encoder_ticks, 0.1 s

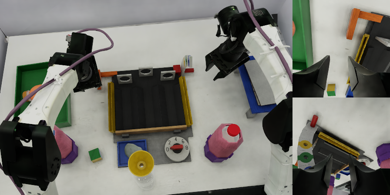R joints 10 125 124 -82 2 71, 424 -206 159, 14 -2 -99, -86 -49 -11, 36. L joints -14 118 100 -49 -10 -22, 450 213 104, 42 9 -90, 18 -98 -1, 41. Camera 5 46 888, 43 -3 -90, -10 -99 -2
2165,3465,3460,1113,2071,2855,36,1887,3388,3181,1495,1929,1796,41

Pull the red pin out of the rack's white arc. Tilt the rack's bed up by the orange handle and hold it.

2175,3578,3522,1191,2088,3134,36,1877,3418,3159,1608,1966,1914,40
